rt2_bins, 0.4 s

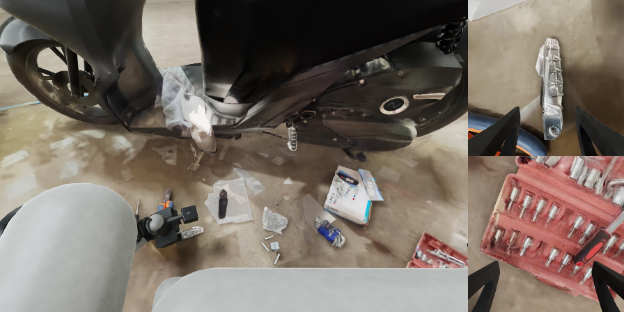R 217 -491 111, 24 -10 -97, -34 -94 1, 85. L 407 235 51, 29 -32 -90, -93 -32 -19, 49. Base. Camera 63 60 752, 70 0 -72, 0 -100 0

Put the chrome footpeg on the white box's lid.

0 128 128 128 128 128 128 12 129 126 122 127 128 123 118 128 128 128
